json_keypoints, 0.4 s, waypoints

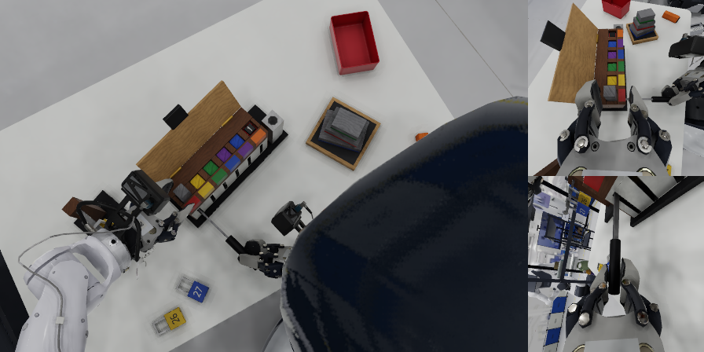R 302 88 62, 63 73 -27, 21 -50 -84, 18. L 448 128 176, 20 -84 -50, -97 -23 0, 45. Camera 260 71 1023, 16 -10 -98, -54 -84 0
{"right": {"points": [226.3, 0.6, 94.1, 297.8, 97.6, 77.8, 306.0, 78.5, 45.4]}, "left": {"points": [423.1, 229.3, 236.3, 416.2, 120.6, 176.3, 479.1, 135.8, 176.6]}}

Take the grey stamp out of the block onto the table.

{"right": {"points": [225.1, 0.0, 94.8, 298.6, 92.5, 71.1, 302.8, 82.6, 54.3]}, "left": {"points": [433.8, 227.4, 208.4, 449.2, 122.4, 151.5, 468.6, 127.1, 151.6]}}
